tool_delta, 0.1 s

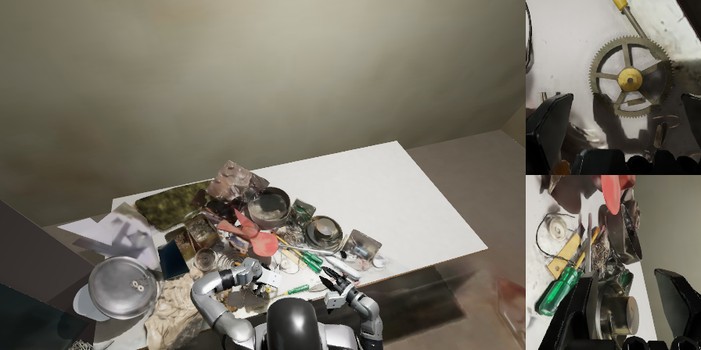R 197 941 305, -64 28 72, 11 -89 45, 41. L -9 1067 302, 30 95 -12, -37 0 -93, 81. Camera 1112, -2 78 63, 100 2 0

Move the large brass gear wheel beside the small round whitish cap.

R500500500500500500499 L497501502500498502501
